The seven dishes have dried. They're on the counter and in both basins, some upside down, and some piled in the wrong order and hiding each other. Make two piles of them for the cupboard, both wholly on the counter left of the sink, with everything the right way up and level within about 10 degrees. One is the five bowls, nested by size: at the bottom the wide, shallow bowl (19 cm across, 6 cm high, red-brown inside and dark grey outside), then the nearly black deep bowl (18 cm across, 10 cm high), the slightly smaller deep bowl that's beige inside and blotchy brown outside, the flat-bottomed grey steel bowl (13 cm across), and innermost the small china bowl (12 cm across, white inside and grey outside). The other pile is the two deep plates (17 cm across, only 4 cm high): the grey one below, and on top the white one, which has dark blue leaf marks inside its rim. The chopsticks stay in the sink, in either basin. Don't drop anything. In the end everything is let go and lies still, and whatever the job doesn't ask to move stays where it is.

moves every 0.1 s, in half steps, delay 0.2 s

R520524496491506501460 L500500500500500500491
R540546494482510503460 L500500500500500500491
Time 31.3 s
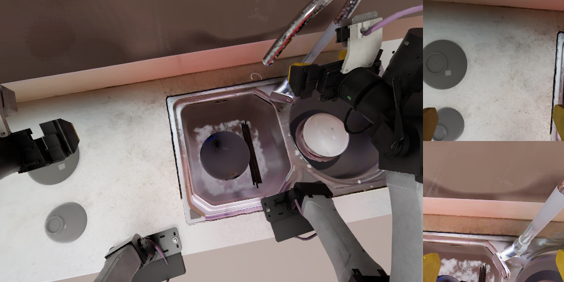C577 R554599316477554581596501526094 L421600274487588545596499528094

R538548493480510502465 L500500500500500500495
R535556488475506505485 L493512489499494497500
R534560484475504505493 L484522478497488497500
R545570483470508508500 L480528471495484496500
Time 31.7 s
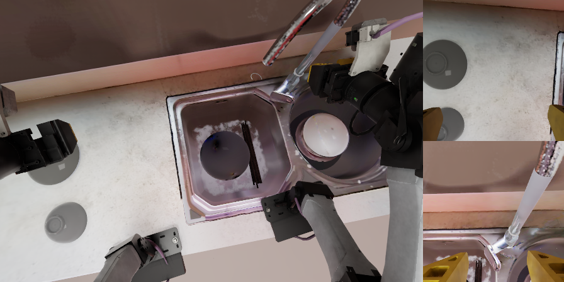C577 R560603315483559579598503519044 L421600274487588545596499528087

R546576479470508508500 L473528464497478497500
R542576480470506508500 L472526462497476497500
R543576478470506508500 L469530459497474495500
R524552482479502506500 L477520472499480497500
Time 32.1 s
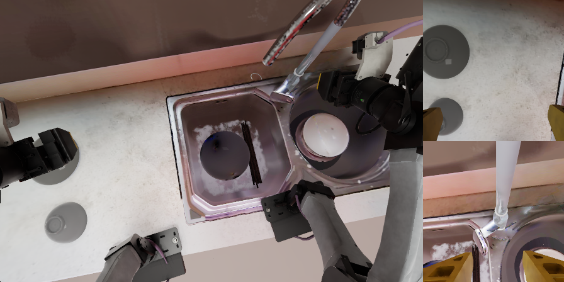C577 R570614313488570570599508509040 L418606269487591540593498535087

R526552483479502508500 L477522472499480497500
R533556481479504508500 L476524469499480497500
R544568478474506511500 L471532459497474497500
R529556480479504508500 L478524468499480497500
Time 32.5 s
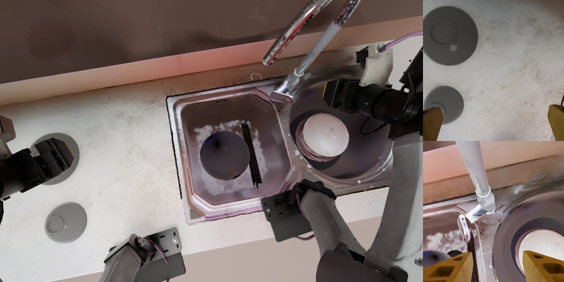C577 R577623311490578562599511502040 L414611264486592535589497546087

R527554481479502508500 L478524468499480497500
R531554480479502508500 L475526467497478497500
R545566476474508511500 L471534459495474496500
R532554478478504510500 L478526468496480499500
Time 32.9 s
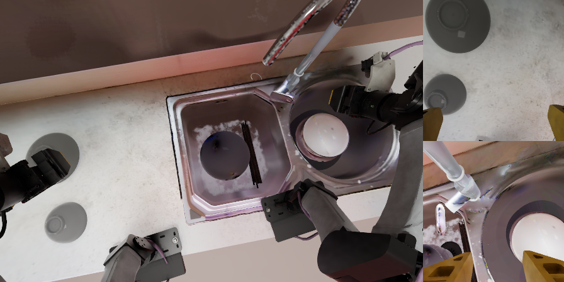C577 R585632309491584553599514495040 L410617258485594531583496556087

R531552476477504507500 L478526468496480499500
R536554473477506506500 L475526465498478499500
R547566471472508508500 L471534458497474497500
R537554476477506506500 L479526466496480499500
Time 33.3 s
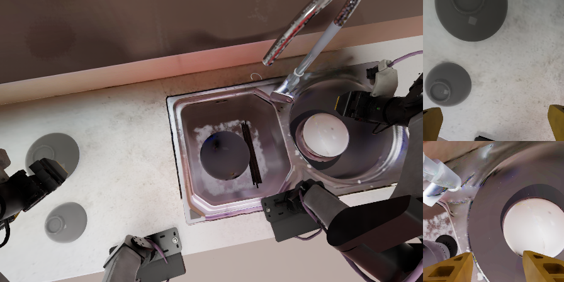C577 R592641307490589544598518488040 L407622253484595525576495565087

R537552476477506506500 L478526468496480499500
R543548478478506504500 L475530465496478499500
R553558477475508505500 L472538456495474496500
R545542483480506502500 L479530466495480496500
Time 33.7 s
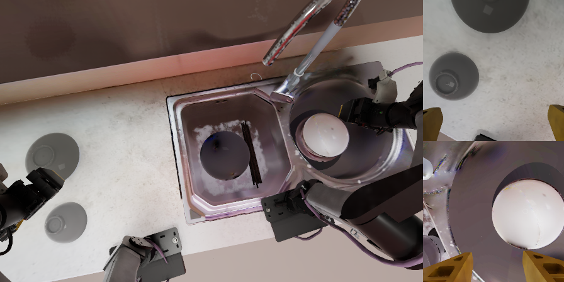C577 R598649303488593535596519480040 L404627248484596521570496572087

R548538486483506501500 L478530468495480496500
R553538485483506501500 L475536465495478496500
R558548482479508502500 L474544456494474494500
R548542481480506502500 L479536466494480494500
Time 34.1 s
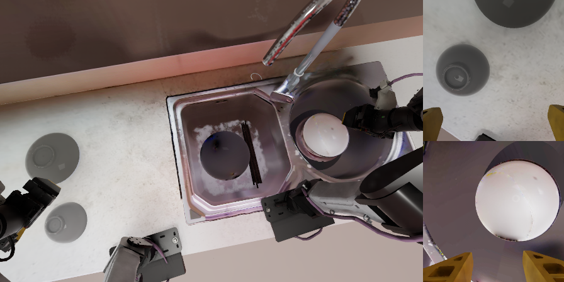C577 R605658299486596524594520473040 L400632242483597517561497579087

R539534483482504503500 L482528471495482496500
R534526485487504502500 L482524476497484497500
R531524487487504502500 L485524474497484497500
R525522487487504502500 L488524477495488496500
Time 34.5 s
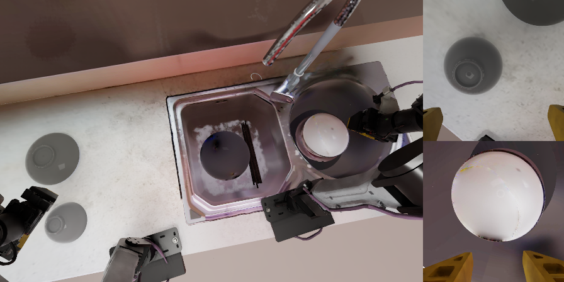C577 R613666297486598516592519466040 L397638236484598512552497585087

R521518488489502503500 L491520481497490497500
R518514491491502503500 L495516484497490497500
R514512490491502503500 L495514484497490497500
R511512491492502504500 L496514486497492497500
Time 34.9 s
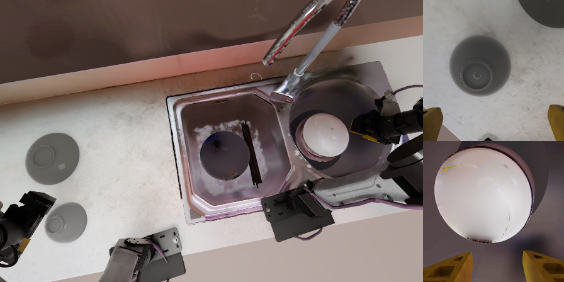C577 R618671295486598510591517462040 L394641233485598510546498589087

R509512490492502504500 L497514484497492497500
R511512491492502504500 L498514485497492495500
R509508492492500504500 L500512487497492495500
R504504495495500503500 L501510490497494497500
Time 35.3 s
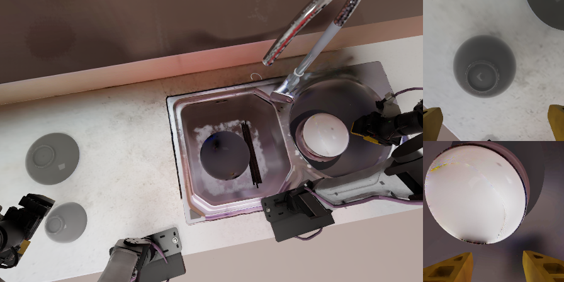C577 R619673295485599508590517461040 L393643232484598509544499590087

R500500494 L502506492
R497498495 L504506493
R497498495 L504504495
R495498494 L504504495
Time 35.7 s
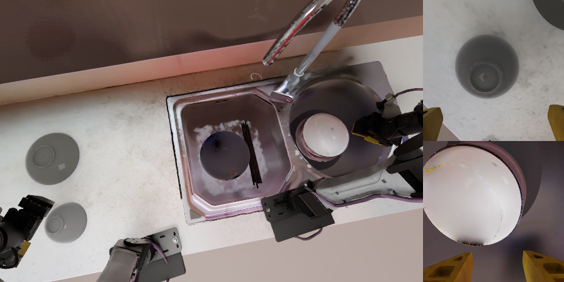C577 R621674294486599507590516460040 L393644231485598508542499591087

R495498494 L504502495
R495500494496500505500 L504502495
R495500494 L505502497
R495502496 L505502497
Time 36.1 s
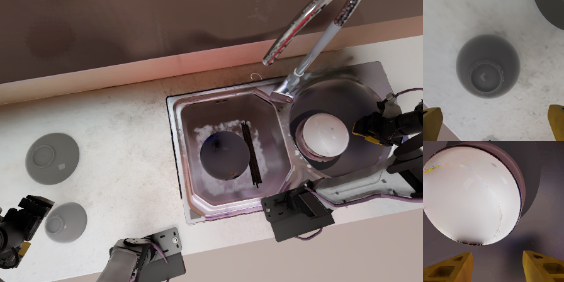C577 R621674294486599507590516460040 L393644231484598508541499591087

R495500496 L504502499
L504502499
hold
hold
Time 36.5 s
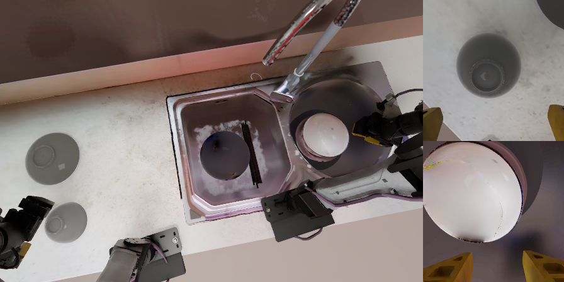C577 R621674294484599506590517460040 L393644230485599507541500591087

hold
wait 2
R515526498
R530552497
R530552499
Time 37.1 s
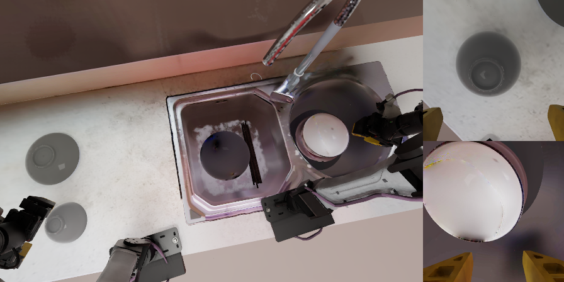C577 R620674293483598505590517460040 L393644230485599507541499591087

R532564504
R532562510504498493500
R532570512505498491500
R524552510504498493500
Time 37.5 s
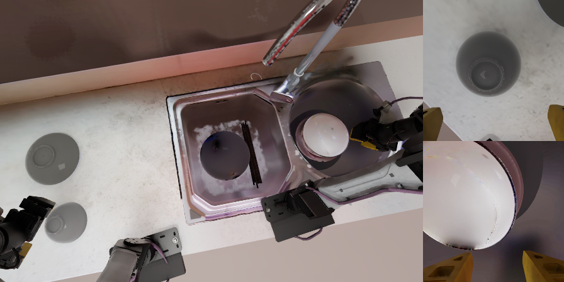C577 R623681291480598504589519458040 L393644230485599507541499591087

R517546507504498493500
R509540505504498495500
R501546503
R497546501
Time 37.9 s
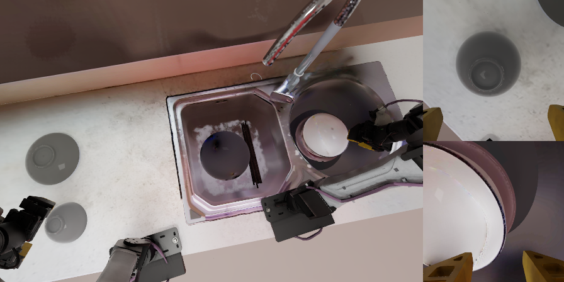C577 R626690293483598505590518460040 L393644230485599507541499591087

R497536501
R499528502
R499526502
R497528501
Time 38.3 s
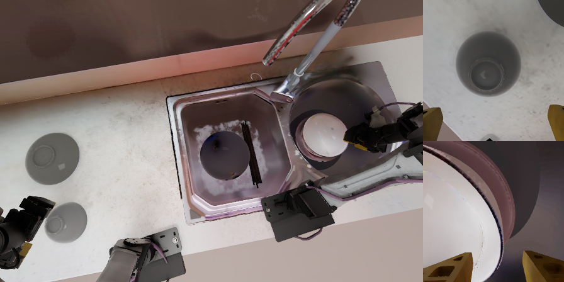C577 R626695293483598505590518460040 L393644230485599507541499591087

R494530500
R494528498
R494524498
R496518499
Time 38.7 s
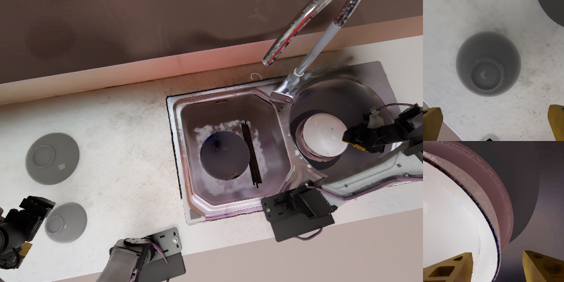C577 R627698293484598506590517460040 L393644230485599507541499591087

R494514498
R494510498
R492510498
R494508498
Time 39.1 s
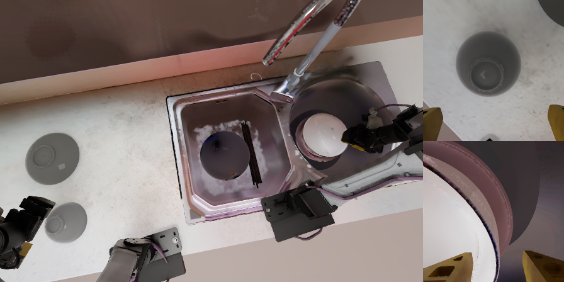C577 R627699293484599506590517460040 L393644230485599507541499591087

R496506499
hold
hold
hold
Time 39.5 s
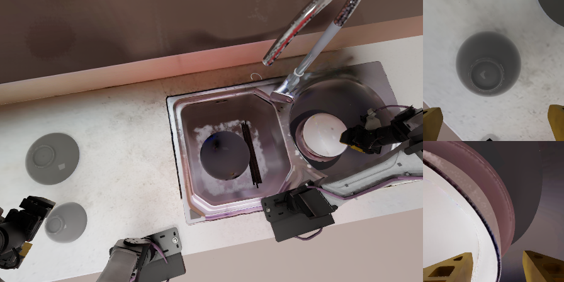C577 R626700293484598506590517460040 L393644230485599507541499591087

hold
R499500502500502500460
R499500502498502499460
R499500502500500500483
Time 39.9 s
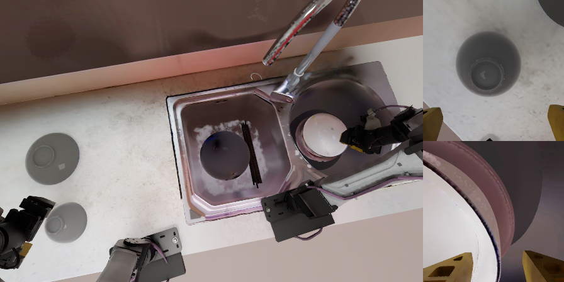C577 R626701293484599506590517460040 L393644230486599507541499591087

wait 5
R498464499
R498430499
R489386495
R482344490503498499497
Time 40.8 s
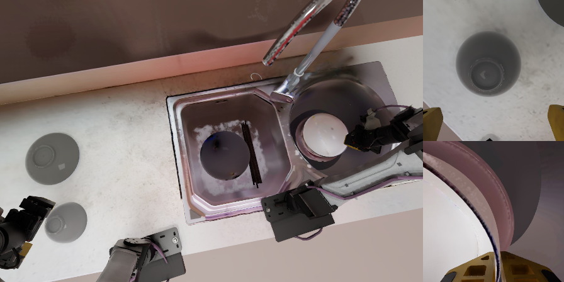C577 R626700293484599505590517460003 L393644230486599507541499591086

R467322484505496497497
R451324474506496500497
R426340460503494505498
R405354449500492508498
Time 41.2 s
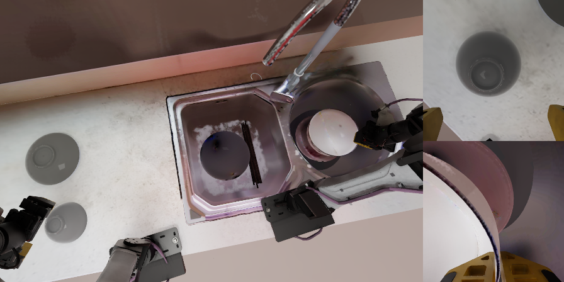C577 R625685291487599505591514460003 L393644230486599507541499591086

R388366444498492512498
R379370444499492510497
R374380448500494508497
R367386450501494509497
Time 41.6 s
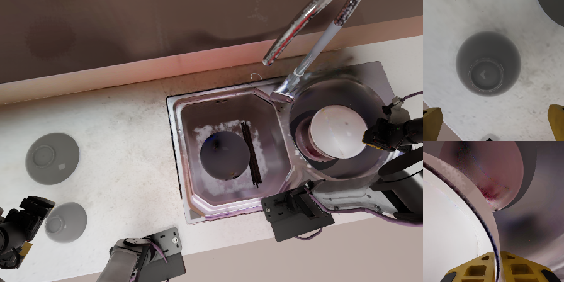C577 R615661286489599506592512463003 L393644230486599507541499591086

R373410458501498509497
R381428465501500511497
R389444472501504511497
R416458480501506511497
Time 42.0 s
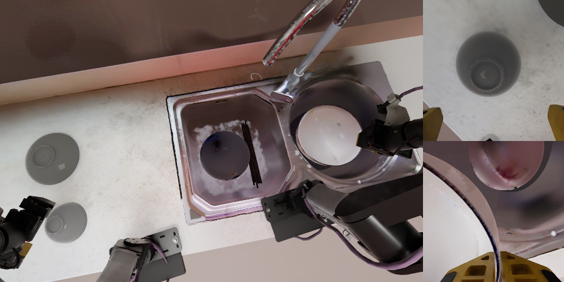C577 R601646280491599507594511468003 L393644230486599507541499591086

R416462486503506509497
R410464493504508508497
R399462496506506508497
R421468492506508508497
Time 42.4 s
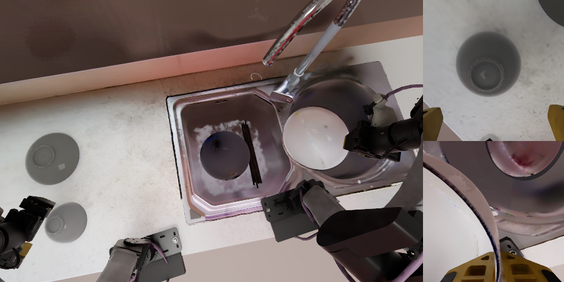C577 R587640278489599505594512469003 L393644230486599507541499591086

R421474492505512510497
R415476497505512510497
R418478502508510509497
R415476499508512509497
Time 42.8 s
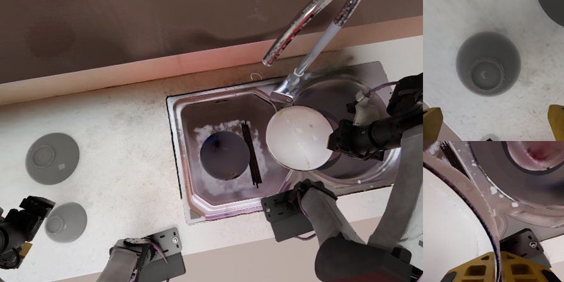C577 R576637277489599505595512470003 L393644230486599507541499591086

R414476500508514509497
R432480504508514509497
R432478504508516509497
R429476507510518507497
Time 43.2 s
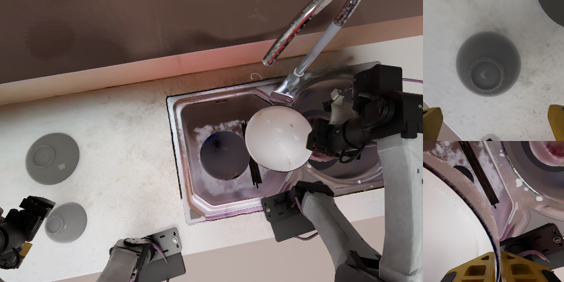C577 R561635277488599504596512475003 L393644230486599507541499591086

R436476511512514508497
R432474517514516509497
R428470524516520509497
R427470527518514510497
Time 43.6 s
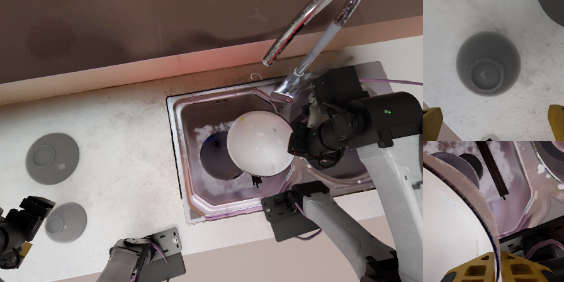C577 R551635275489599500596511474003 L393644230486599507541499591086

R418466533519516512497
R414464540521518513497
R401464542521514515497
R422466541522514517497
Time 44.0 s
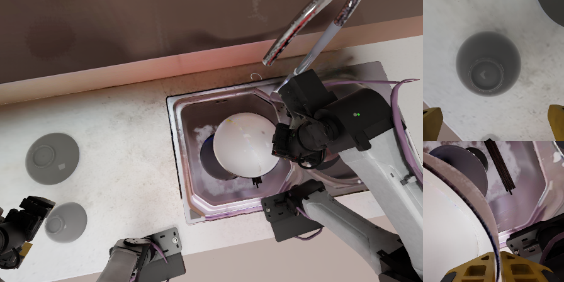C577 R543635273491600498596508473003 L393644230486599507541499591086

R421466545522516517497
R413464544522514517497
R395462547520510517497
R409464545521510519497
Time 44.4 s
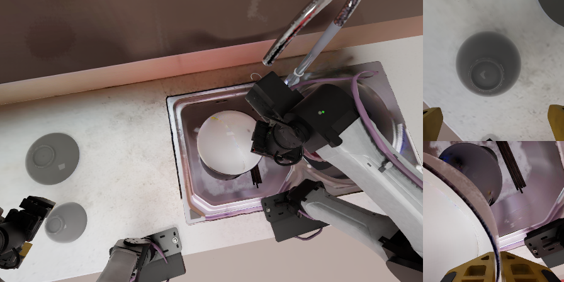C577 R531635275493600498595506471003 L393644230486599507541499591086

R408464547521512521497
R405464548521512521497
R392464550519510521497
R405464548521508521497
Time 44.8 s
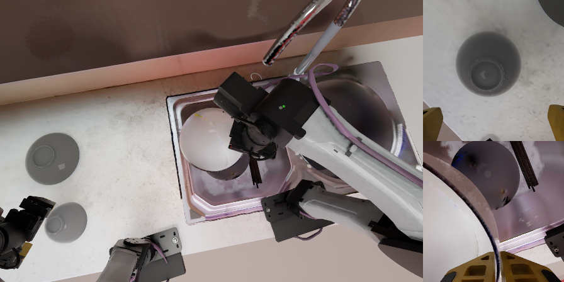C577 R521636277494600498595506470003 L393644230486599507541499591086

R404464547520508523497
R402462547519508521497
R390464552519508521497
R405466548519506521497
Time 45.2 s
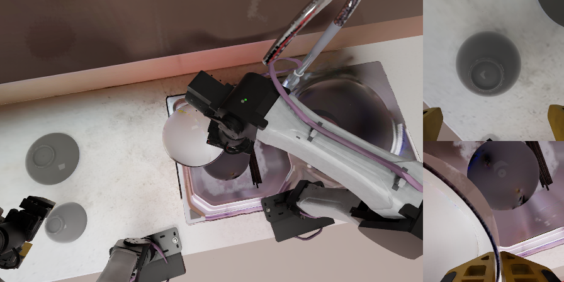C577 R508637280494600498595505468003 L393644230486599507541499591086

R408466547518506522497
R406464546519508521497
R390464550517508520497
R407464544517506520497
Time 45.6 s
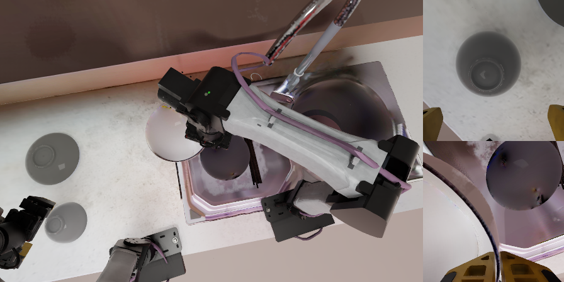C577 R498638283494600498594505467003 L393644230486599507541499591086

R409466543517506520497
R411466543515506519497
R397466548515506519497
R412466542515506519497
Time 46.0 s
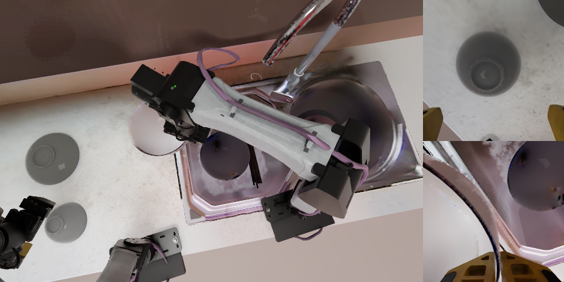C577 R484640287494600499593505465003 L393644230486599507541499591086

R415470538515506519497
R415472538514506517497
R403472543514506517497
R402488547514508517497
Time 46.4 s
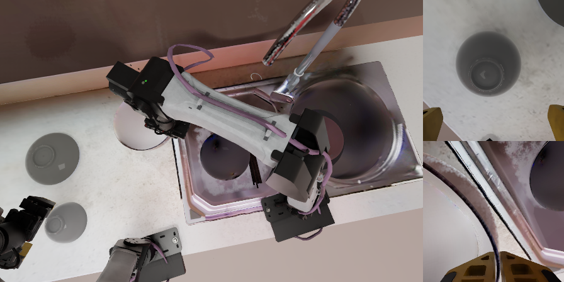C577 R473643291493600499593506463003 L393644230486599507541499591086

R416496541512508514497
R439492535511508512497
R460494527511506512497
R477492520512504514497
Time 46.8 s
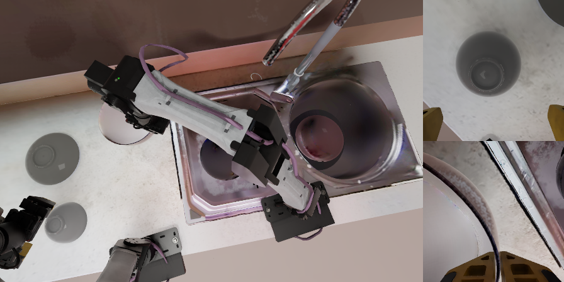C577 R460649295493600499592506461003 L393644230486599507541499591086

R482490517514502515497
R487496515512502514497
R487492515511502512497
R490496513510502509497
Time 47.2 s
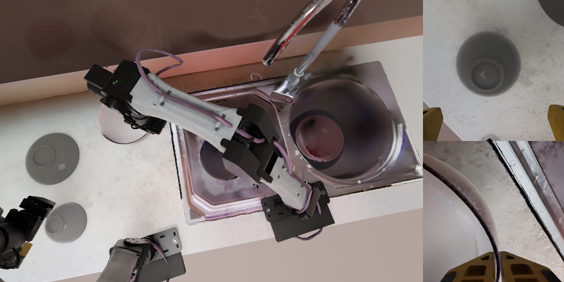C577 R458652296491600500591508460003 L393644230486599507541499591086

R492498512508502507497
R495502511509502505497
R500506508508502502497
R500510508508502502497
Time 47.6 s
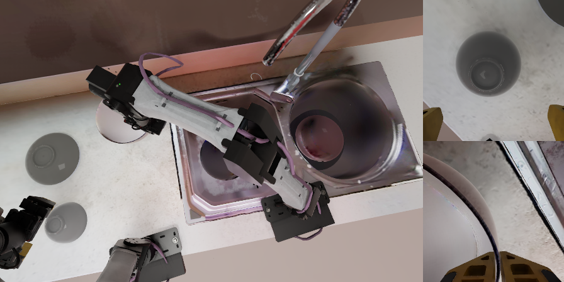C577 R457654297488599502591511460003 L393644230486599507541499591086

R501510509506502500497
R502510507
R502508507
R502510507
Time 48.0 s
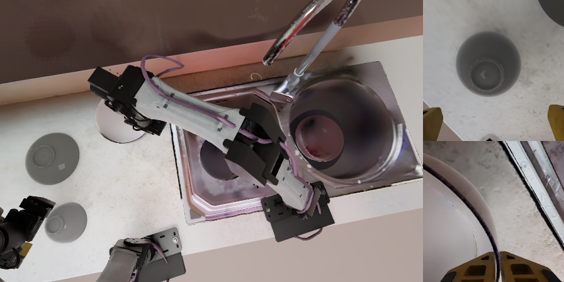C577 R456654297486599503591514460003 L393644230486599507541499591086

R502510507
R504510508
R504510508
R504508508
R504508508
R504510508
R500508508503502497517
R495508511503502497517
R497474510504502499513
R500430508
R515404505510502507500
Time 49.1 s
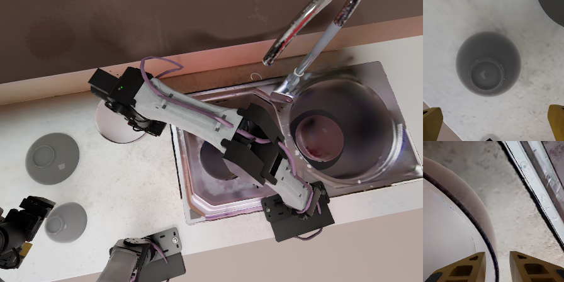C577 R456656297488599502591512460019 L393644230486599507541499591086

R532406499512504510500
R559432493513506510500
R567440494516508515500
R571446501521508521500
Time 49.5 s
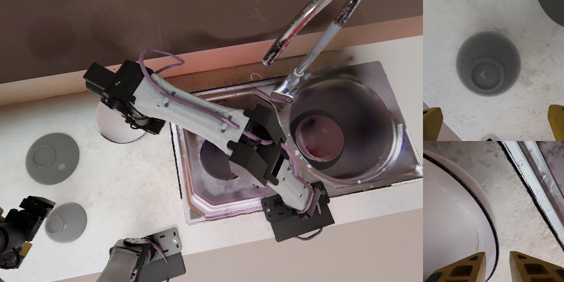C577 R458649296487599503591513460019 L393644230486599507541499591086

R564452509524508524500
R542458521522508524500
R541464523521508521500
R546470521521506521500
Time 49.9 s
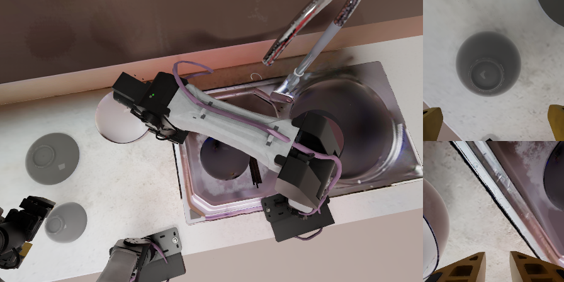C577 R473647290486599505590515458019 L393644230486599507541499591086

R558474514519506519500
R565470512520506517500
R563468513523504520500
R568476511522504517500
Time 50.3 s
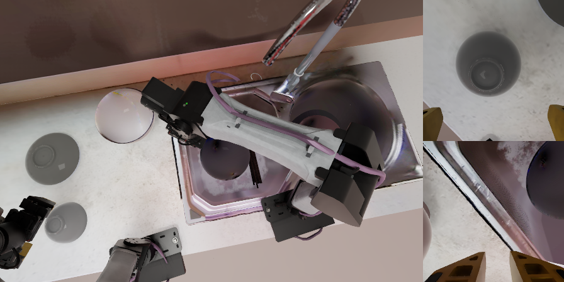C577 R484648289482598508587520455019 L393644230486599507541499591086

R548476515521502515500
R545476516521502513500
R550480515521502513500
R571486507520504510500
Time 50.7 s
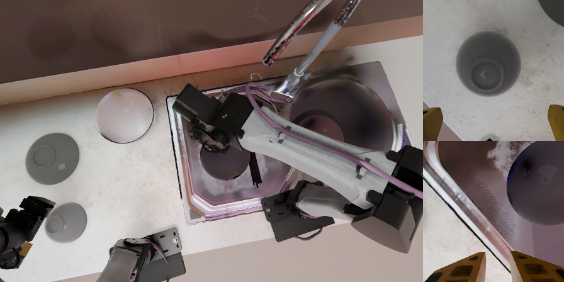C577 R496648287478597513585525454019 L393644230486599507541499591086

R555480513518504510500
R552480514518502510500
R557486513518502510500
R577494509517504507500
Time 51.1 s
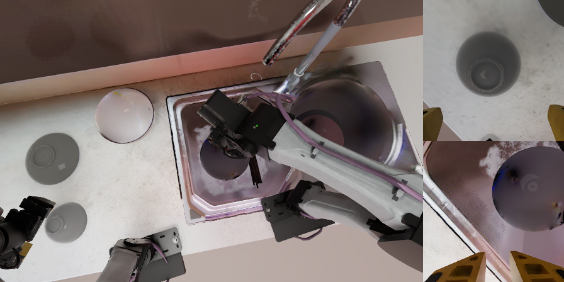C577 R506649285476596516583529452019 L393644230486599507541499591086

R554486508517502507500
R550484507515500507500
R558492503511500504500
R580498500510502503500
